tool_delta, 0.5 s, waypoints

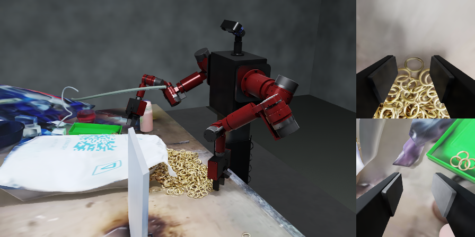R -277 742 1948, -30 88 -36, -54 15 83, 41. L 180 819 1387, 0 100 0, -51 0 -86, 45. Camera 847, 0 34 94, 100 0 0

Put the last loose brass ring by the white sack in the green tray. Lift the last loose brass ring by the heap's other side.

R405326505502481496499 L500500500500500500499
